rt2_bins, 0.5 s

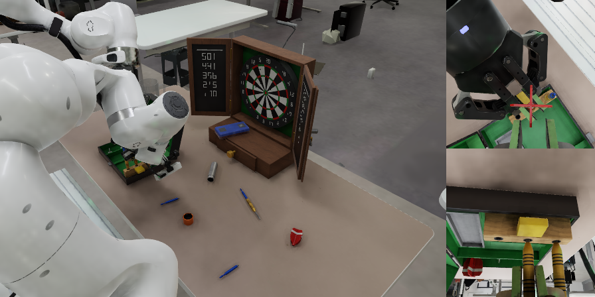R 284 126 85, -6 66 -75, -99 -12 -4, 10. L 296 151 175, -29 -44 -85, -84 55 0, 25. Camera -81 -697 720, 54 61 -58, 75 -66 0

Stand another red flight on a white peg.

0 128 128 128 128 128 128 254 124 123 124 128 128 128 255
